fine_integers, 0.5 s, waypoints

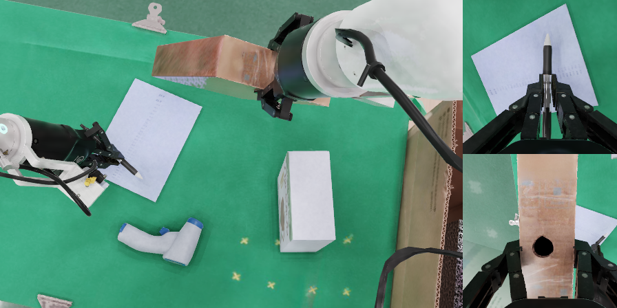R 584 -51 316, 34 28 -90, -94 1 -35, 47. L 489 191 70, 25 -34 -91, -74 53 -41, 9. Camera 283 -66 895, 29 6 -95, 21 -98 0
58358,-5144,31554,-19377,18670,-658,4748,48867,19149,7001,-13303,26823,-6517,948

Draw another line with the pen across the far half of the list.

58345,-5127,31545,-19380,18667,-658,72,61095,20370,8765,-1039,26079,-2548,0
